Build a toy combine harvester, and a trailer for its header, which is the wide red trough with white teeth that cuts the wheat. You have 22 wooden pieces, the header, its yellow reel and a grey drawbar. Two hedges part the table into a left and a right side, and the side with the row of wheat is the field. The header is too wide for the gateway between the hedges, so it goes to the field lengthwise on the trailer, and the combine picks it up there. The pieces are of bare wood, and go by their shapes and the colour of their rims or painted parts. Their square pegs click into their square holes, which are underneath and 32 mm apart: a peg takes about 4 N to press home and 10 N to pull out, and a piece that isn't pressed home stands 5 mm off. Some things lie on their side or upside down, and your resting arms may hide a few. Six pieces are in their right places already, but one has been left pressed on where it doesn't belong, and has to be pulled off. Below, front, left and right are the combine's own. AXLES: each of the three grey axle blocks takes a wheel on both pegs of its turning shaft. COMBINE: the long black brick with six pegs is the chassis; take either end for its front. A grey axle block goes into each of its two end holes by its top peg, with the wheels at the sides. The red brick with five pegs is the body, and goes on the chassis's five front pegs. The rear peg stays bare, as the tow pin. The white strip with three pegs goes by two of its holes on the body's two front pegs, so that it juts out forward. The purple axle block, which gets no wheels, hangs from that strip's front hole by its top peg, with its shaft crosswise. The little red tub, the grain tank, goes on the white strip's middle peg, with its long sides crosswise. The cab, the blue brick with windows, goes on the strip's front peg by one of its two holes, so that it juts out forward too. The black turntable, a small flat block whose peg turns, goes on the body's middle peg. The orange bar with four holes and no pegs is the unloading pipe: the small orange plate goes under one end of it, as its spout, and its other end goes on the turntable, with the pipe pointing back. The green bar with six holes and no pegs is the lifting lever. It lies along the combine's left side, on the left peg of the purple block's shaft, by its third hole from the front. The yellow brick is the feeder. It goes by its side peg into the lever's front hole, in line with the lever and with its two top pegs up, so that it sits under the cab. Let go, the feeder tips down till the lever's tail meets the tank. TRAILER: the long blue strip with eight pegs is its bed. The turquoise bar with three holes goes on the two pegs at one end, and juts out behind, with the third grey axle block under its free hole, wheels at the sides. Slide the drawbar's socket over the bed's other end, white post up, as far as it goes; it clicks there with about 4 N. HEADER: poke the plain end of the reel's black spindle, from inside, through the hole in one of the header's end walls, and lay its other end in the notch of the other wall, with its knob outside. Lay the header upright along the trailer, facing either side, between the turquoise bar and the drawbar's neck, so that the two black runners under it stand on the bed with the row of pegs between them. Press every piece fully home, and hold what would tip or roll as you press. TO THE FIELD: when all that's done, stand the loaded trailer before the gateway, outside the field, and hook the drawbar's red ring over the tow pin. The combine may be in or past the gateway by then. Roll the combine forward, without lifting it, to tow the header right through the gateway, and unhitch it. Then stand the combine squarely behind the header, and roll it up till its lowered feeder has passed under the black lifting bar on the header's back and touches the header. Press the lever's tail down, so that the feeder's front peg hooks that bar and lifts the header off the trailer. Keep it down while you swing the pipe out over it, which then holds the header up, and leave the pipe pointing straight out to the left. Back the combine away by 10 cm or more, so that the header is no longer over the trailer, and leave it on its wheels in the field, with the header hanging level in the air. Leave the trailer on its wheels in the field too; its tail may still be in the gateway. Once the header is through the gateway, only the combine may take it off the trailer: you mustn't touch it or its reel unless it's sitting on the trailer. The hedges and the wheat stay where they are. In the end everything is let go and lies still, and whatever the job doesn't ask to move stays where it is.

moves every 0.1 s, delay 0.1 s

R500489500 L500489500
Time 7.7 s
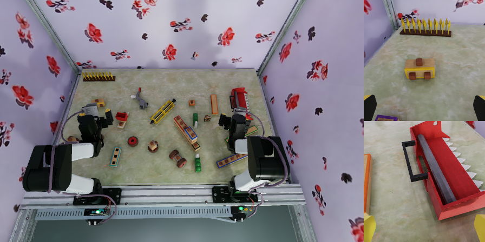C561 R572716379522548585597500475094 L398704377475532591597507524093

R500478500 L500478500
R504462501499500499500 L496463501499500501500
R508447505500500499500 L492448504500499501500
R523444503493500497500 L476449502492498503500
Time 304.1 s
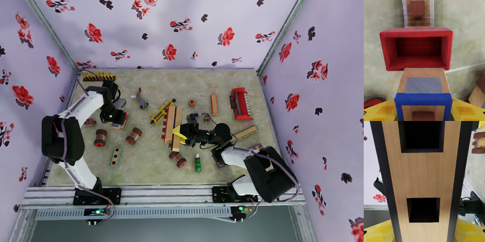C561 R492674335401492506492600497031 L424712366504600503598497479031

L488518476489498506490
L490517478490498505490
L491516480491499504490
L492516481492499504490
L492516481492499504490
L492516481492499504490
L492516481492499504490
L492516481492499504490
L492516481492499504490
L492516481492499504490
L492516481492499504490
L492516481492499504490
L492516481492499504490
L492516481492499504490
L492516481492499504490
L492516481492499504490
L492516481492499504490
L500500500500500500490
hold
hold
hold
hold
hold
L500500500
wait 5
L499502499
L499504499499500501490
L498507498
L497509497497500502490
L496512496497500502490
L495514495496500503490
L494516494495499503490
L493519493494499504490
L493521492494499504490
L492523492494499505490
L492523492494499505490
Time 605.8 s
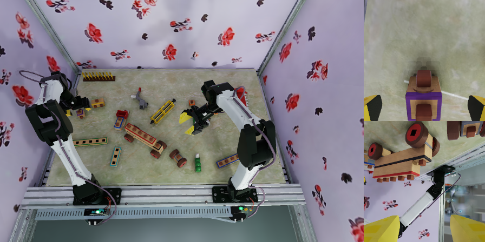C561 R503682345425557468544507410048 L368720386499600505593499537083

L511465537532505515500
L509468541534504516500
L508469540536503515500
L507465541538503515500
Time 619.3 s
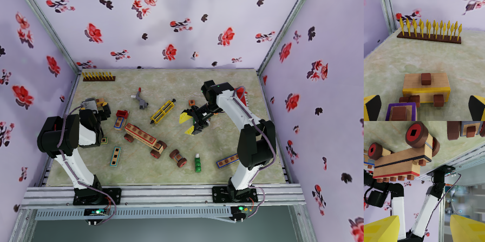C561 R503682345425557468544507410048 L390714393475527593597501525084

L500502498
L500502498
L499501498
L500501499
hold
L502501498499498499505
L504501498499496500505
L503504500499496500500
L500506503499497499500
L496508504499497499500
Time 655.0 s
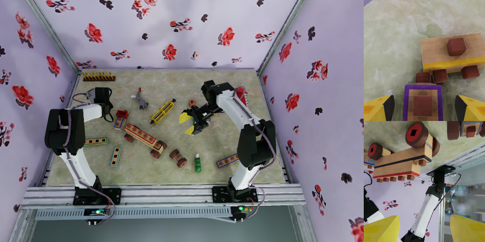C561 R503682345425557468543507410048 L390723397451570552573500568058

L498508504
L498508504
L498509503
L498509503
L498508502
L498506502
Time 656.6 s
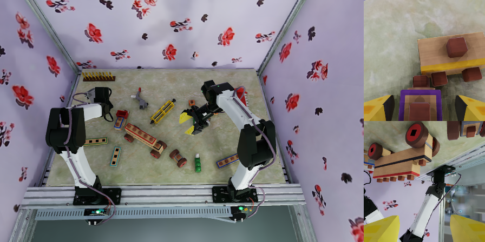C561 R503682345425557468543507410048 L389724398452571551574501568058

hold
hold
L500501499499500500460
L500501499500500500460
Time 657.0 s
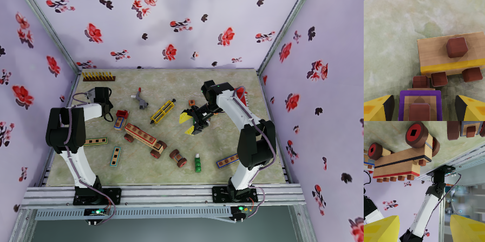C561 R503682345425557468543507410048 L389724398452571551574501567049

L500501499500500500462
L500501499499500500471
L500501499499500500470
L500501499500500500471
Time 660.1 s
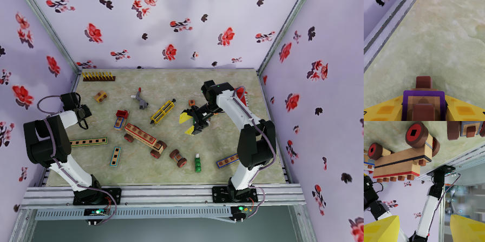C561 R503682345425557468543507410048 L369721386467576556587502549031

L499489502507508502490
L498488503507507502490
L498488503507506502490
L497489502506506501490
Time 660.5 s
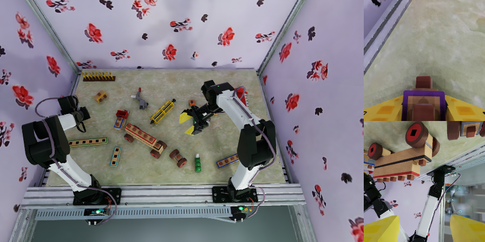C561 R503682345425557468543507410048 L368722385470575560590502543031

L499489502506505501490
L501488503505504501490
L503488504505503501490
L503487505505503500490
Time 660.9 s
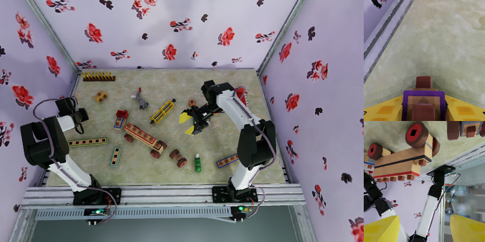C561 R503682345425557468543507410048 L367723384471574561591501541031

L503488504504502500490
L503488503504502500490
L502489503504501500490
L502489503504501500490
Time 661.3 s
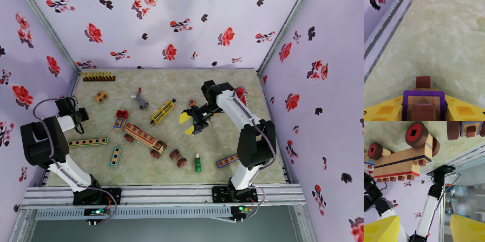C561 R503682345425557468543507410048 L367722385472573562592501540031

L502489503504501500490
L502489503504501500490
L502489503504501500490
L502489502503501500490
L502490502503501500490
L501492502
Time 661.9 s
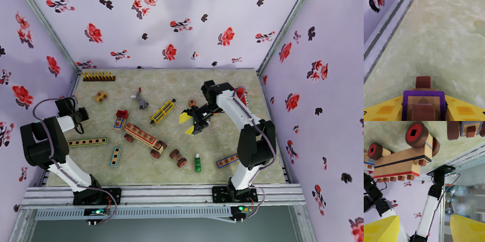C561 R503682345425557468543507410048 L367721385472572563592501539031

L501496501
L501497500
L500497500
L500496500
L500496501
L500496501
L500496500
L500496500
L500496500
L500496501
L500501500
L501505500499500500490
L501506500
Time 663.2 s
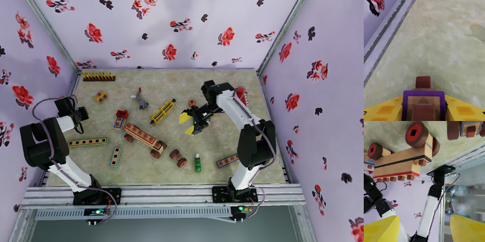C561 R503682345425557468543507410048 L367721385473571564592500539031

L501508500
L501511500
L501514499
L501514499
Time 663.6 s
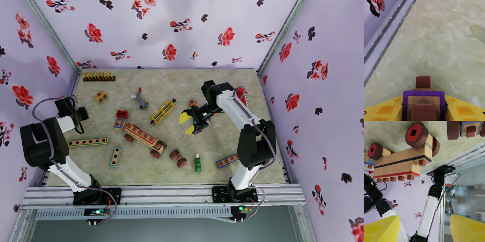C561 R503682345425557468543507410048 L367720386472571565592500539031

L501516499
L501518499497499499490
L501519498496499499490
L502519497496499499490
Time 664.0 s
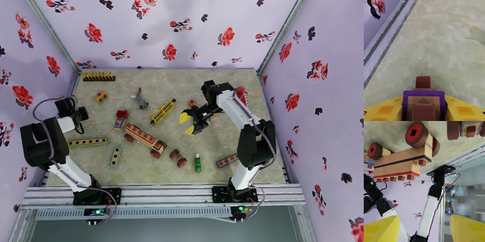C561 R503682345425557468543507410048 L367721386472570566592500539031

L502518497496499499490
L502516497496499499490
L501516498496499499490
L501516498496499499490
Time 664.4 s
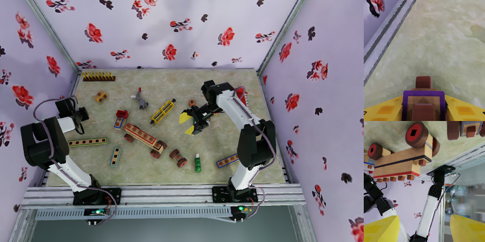C561 R503682345425557468543507410048 L367721386472570566592500539031

L502516498496499499490
L502516498496499499490
L502516498496499499490
L502516498496499499490
L502516498496499499490
L501513498497500499490
L500507499
L500502500
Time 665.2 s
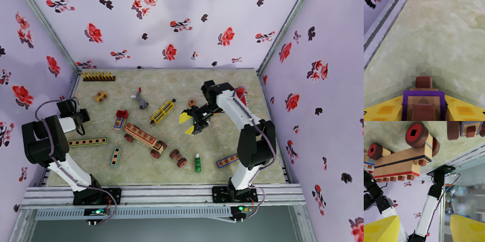C561 R503682345425557468543507410048 L368725385473572564592500539031

L501502500
L501502500
L500502500
L500502500
L500502500
L500502499
L500502499
L500502499
L501502499
L501502499499500500518
L500502499499499500518
L500502499499499500515
L500502499
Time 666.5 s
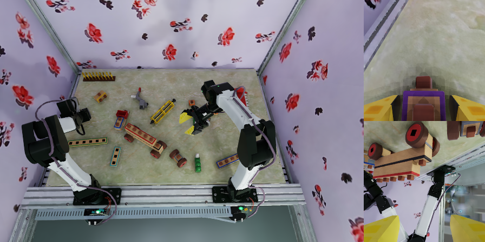C561 R503682345425557468543507410048 L368725385473572564592500539047

hold
L500502499
L502496494
L504491490
L507484484
L508474481
L509466479
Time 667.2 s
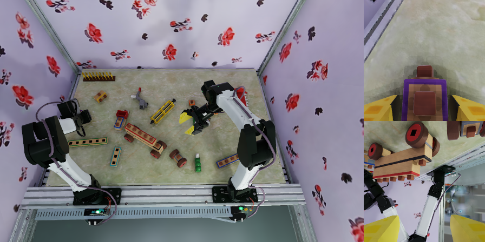C561 R503682345425557468543507410048 L368725383473573563592500539047

L509465479
L514470490500494501540
L518474502499489501540
L522483516499483502523
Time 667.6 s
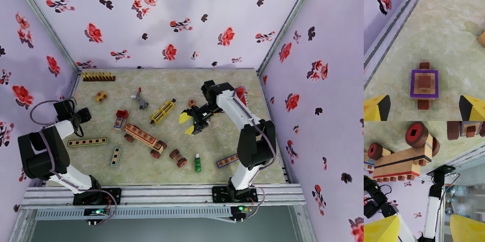C561 R503682345425557468543507410048 L373715380470571564591501542086

L519483528502479504500
L508485525504480504500
L507494522504479505500
L509497521505478505500
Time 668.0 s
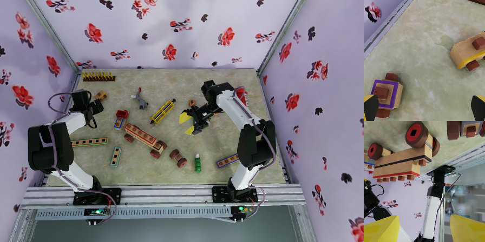C561 R503682345425557468543507410048 L381712389461568562586503551089

L508495522506480505500
L514494523508482505500
L511494520509482506500
L510494519510483506500
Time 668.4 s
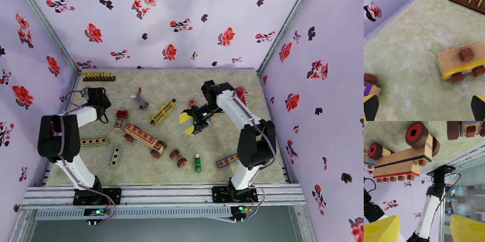C561 R503682345425557468543507410048 L387715396449564558577504563089

L509494516509486505500
L504493514509488504500
L500492514509489504500
L499493514508491503500
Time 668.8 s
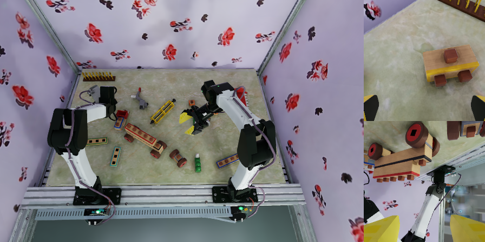C561 R503682345425557468543507410048 L391717400441559555571504571089

L501494512507493503500
L502494511507494503500
L502494511507495503500
L502494512506495503500
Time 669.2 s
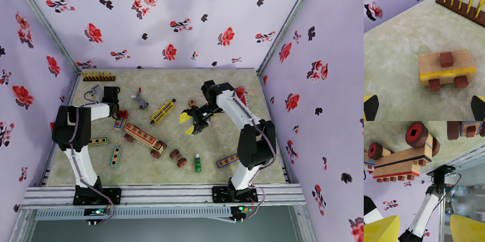C561 R503682345425557468543507410048 L392719403437556555567503574089

L502493511506495502500
L501491509505496502500
L500491507504496502500
L499491506503497501500
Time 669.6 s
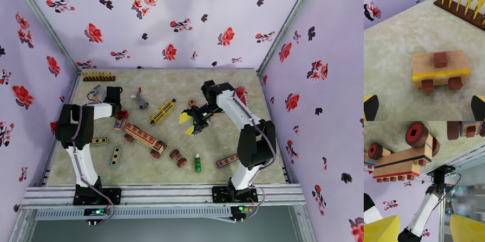C561 R503682345425557468543507410048 L393720404436553555566502575089

L499491505503497501500
L499492504502498501500
L499492504502498501500
L499492504502498501500
L499492504502498501500
L499492504502498501500
L499492504502498501500
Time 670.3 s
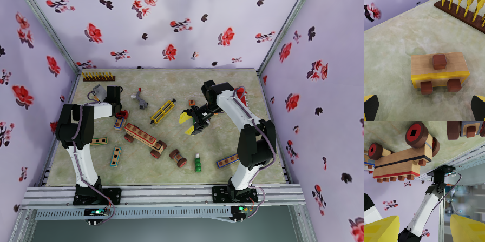C561 R503682345425557468543507410048 L393719405435553555565501576089

L499493503502498501500
L499497501
hold
hold
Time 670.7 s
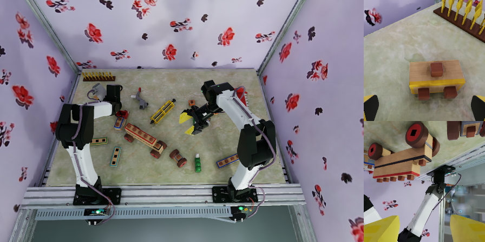C561 R503682345425557468543507410048 L393717406434551555564499577089

hold
L498505506499498501500
L496510513499496501500
L494513517499495500500
L492515513497495500500
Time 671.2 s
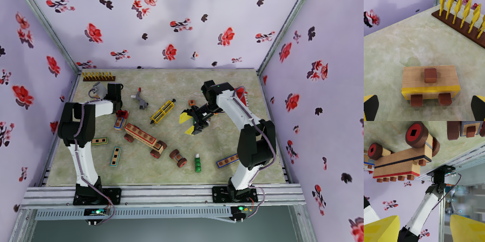C561 R503682345425557468543507410048 L392719411433550555562498578089

L490514508497495500500
L492510504497496500500
L490509501497497500500
L488508499496498501500
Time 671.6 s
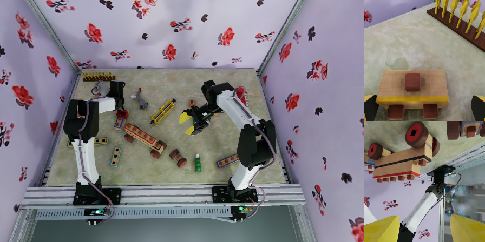C561 R503682345425557468543507410048 L392721415432550553560497580089

L486509499497498501500
L484509500497498501500
L484509501497498501500
L485507503
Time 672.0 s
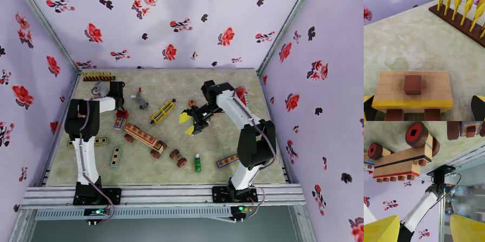C561 R503682345425557468543507410048 L391724415431551552559498581089

L488504502
L490503500
L492502500
L492502500
